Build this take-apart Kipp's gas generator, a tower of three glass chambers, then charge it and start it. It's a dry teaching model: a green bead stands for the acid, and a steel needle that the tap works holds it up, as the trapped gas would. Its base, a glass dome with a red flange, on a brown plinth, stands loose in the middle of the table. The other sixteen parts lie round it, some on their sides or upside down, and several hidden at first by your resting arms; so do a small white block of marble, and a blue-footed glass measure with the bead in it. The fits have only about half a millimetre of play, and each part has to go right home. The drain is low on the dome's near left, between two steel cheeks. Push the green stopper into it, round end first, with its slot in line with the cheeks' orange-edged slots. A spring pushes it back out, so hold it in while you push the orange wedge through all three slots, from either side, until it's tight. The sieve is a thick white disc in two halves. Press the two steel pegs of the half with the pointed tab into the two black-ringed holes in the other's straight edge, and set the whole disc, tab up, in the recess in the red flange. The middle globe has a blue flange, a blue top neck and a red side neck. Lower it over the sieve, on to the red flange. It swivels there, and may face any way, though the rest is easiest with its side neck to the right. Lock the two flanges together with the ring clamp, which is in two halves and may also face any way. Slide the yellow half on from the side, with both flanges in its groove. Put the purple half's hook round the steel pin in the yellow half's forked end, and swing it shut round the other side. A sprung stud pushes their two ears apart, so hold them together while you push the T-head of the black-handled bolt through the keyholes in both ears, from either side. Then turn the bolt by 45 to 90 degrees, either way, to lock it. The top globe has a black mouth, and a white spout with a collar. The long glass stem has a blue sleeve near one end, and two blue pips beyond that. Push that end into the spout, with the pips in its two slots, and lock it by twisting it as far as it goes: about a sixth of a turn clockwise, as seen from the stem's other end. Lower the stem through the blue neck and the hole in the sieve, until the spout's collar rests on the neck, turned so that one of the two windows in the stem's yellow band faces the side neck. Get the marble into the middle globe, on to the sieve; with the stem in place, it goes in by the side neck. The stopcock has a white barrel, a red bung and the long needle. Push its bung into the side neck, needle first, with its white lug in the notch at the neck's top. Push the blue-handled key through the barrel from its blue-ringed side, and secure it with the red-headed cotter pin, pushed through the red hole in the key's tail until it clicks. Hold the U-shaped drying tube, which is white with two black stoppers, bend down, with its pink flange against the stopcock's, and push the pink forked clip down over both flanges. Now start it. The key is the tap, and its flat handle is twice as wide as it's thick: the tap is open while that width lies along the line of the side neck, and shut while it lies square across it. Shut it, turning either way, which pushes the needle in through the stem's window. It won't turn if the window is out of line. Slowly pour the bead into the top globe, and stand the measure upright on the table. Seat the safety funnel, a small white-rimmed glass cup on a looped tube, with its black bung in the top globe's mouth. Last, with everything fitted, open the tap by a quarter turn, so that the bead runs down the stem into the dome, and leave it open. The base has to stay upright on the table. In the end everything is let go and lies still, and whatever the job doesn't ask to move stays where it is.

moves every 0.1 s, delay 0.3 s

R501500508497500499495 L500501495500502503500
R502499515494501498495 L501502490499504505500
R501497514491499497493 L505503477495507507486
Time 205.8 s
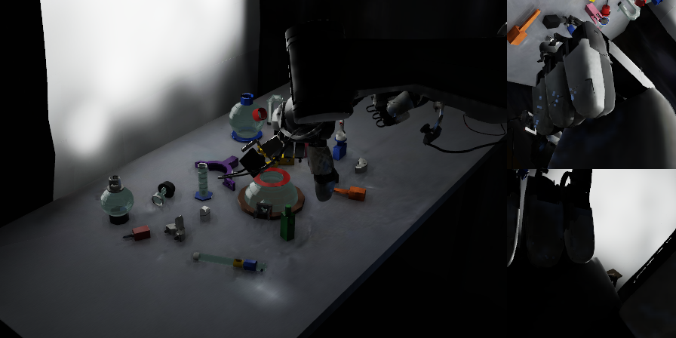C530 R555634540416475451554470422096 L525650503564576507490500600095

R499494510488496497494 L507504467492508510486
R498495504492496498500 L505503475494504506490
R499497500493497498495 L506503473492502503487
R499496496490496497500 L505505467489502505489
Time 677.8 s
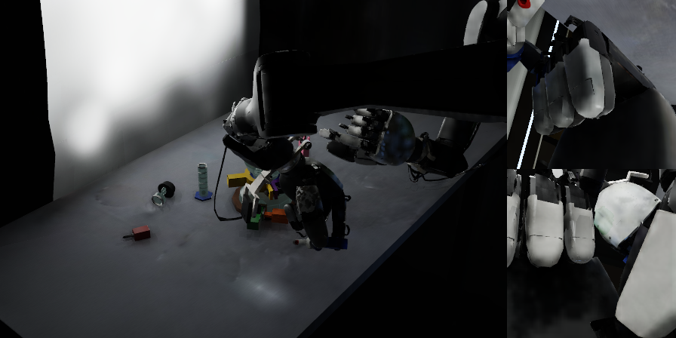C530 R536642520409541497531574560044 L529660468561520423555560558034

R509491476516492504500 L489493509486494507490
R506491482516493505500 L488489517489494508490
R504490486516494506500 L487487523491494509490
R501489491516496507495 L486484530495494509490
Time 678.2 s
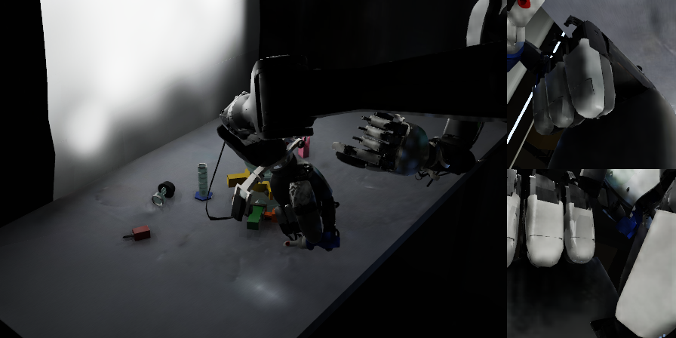C530 R540641510409540494522560577044 L525658468566509426544576548034

R499490494514497507495 L486482533497495508490
R498492497511498506500 L489484528499496506490
R496492498512498507500 L496491517500498503490
R494491497515498509500 L499497506
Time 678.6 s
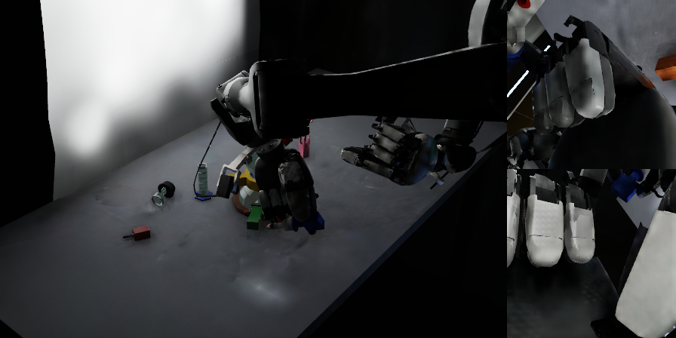C530 R541639504406535496512544589041 L519652477571511431529586543034

R491490497517497510494
R488490497517497510494
R485491496516498511495
R483491494516497512500
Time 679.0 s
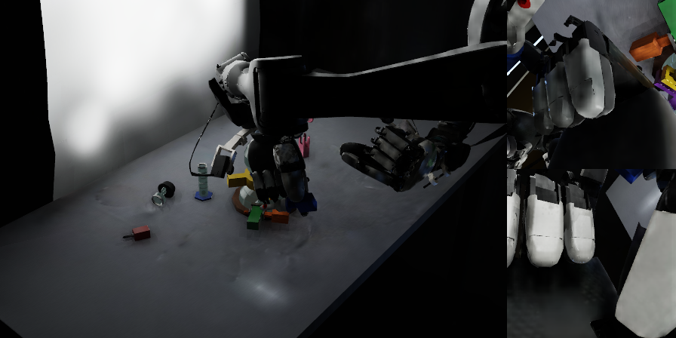C530 R540637501404527497505527596039 L518650481572513432526586544034

R480493489515496511500
R480494487513496510500
R485495490509497507500
R488496491506497505500
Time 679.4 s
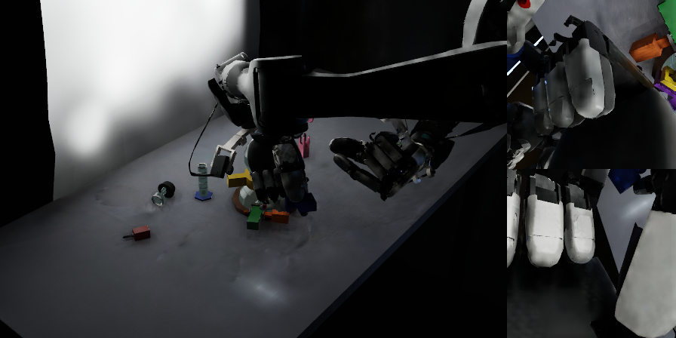C530 R534635498401515498499504600035 L518649481572513432526586544034

R490496492505497505500
R490496492505498505500
R492496494504498504500
R493497495503498503500
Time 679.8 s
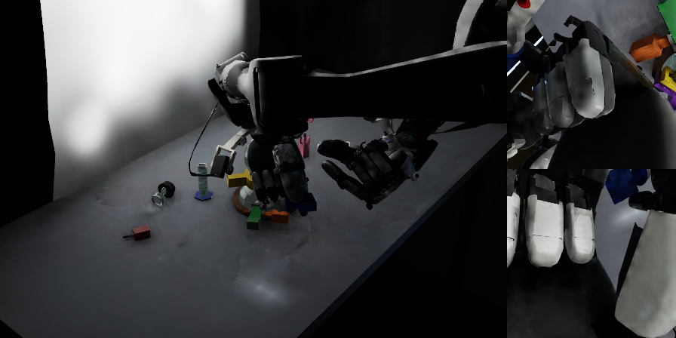C530 R529635494401509495495493600035 L518649481572513432526586544034

R494497495503498503500
R494497495503499503500
R494496495503499503500
R495496497502499503500
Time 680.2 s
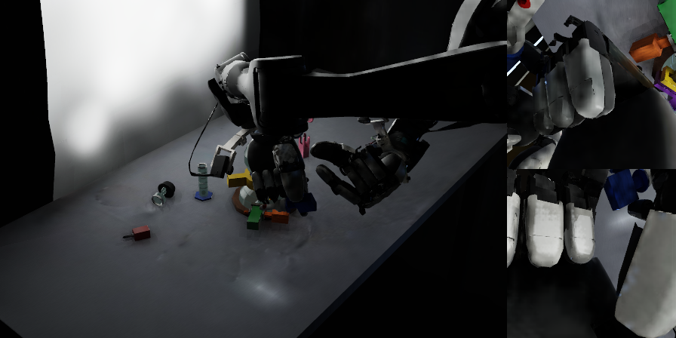C530 R527636491400507493492488599035 L518649481572513432526586544034

R497496500
R499497501
R500497501
R500496501
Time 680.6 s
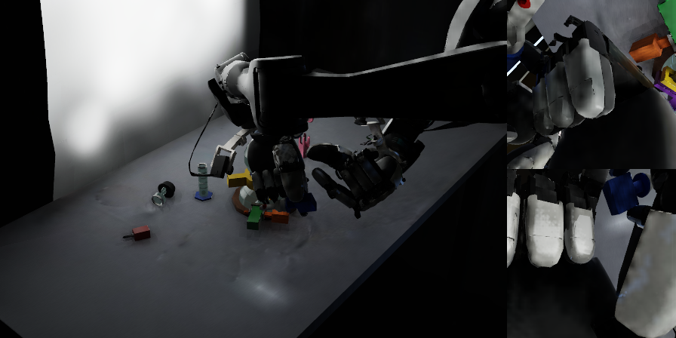C530 R525635490400505493492485599035 L518650481572513432526586544034

R500497502
R500497502
R499498501
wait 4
R504499497501500497500
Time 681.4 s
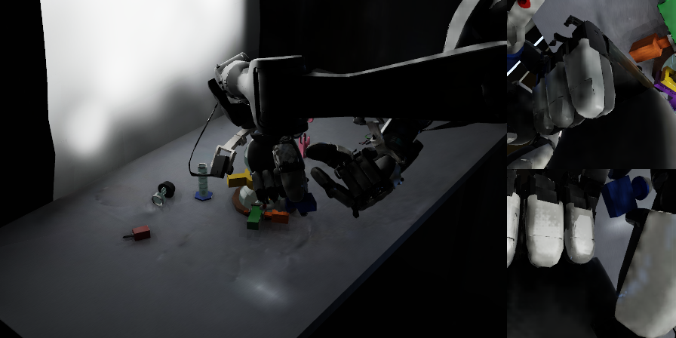C530 R525635490400505492492485599035 L518650481572513432526586544034

R507497494503501494500
R511494488507504491500
R513492485510507488500
R514492484511508488500
R513493484512508489500
R510499486511507489500
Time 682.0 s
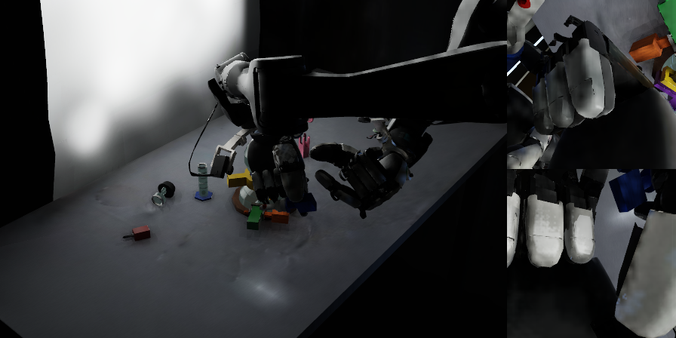C530 R528634486401517499495477597035 L518650481572513432526586544034

R508503486509505490500
R506509486509505490500
R505513486510505490500
R500512485511505493500
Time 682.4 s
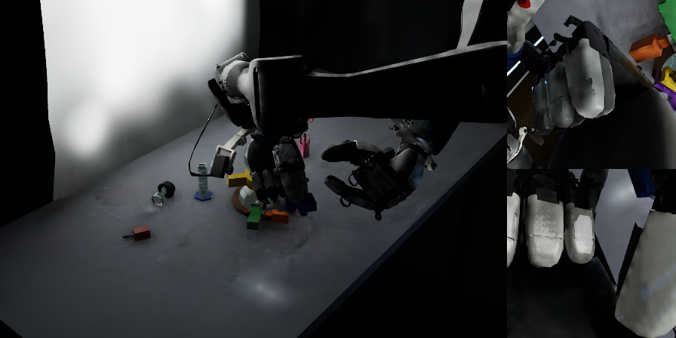C530 R531634482405530511500463593035 L518650481572513432526586544034

R495517488508507491500
R489518492505507492500
R486517495502506494500
R489511498501504497500
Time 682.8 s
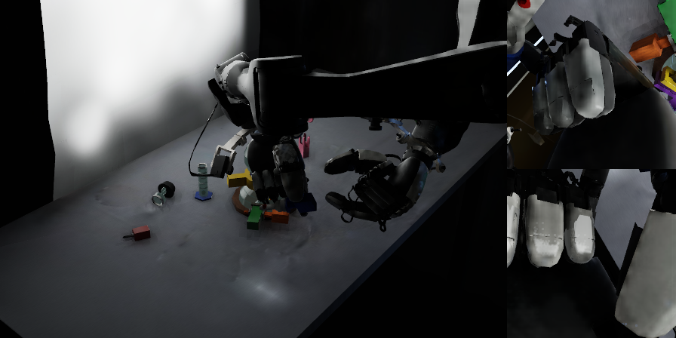C530 R531640479412541525503452587035 L518650481572513432526586544034

R490508500
R490507501500501499500
R490507503
R492505502500502500500
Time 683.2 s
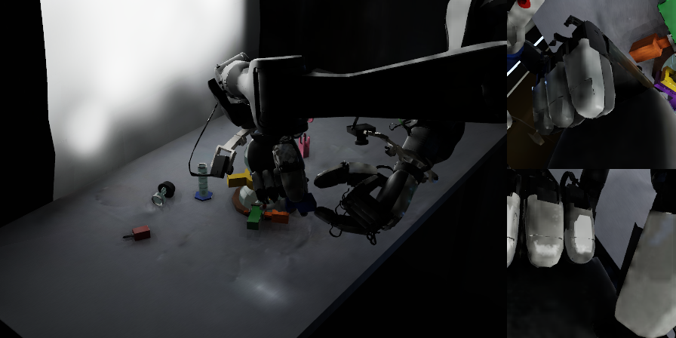C530 R526645479416545531505449586035 L518650481572513432526586544034

R493504501
R494504500
R494505501
R494505502
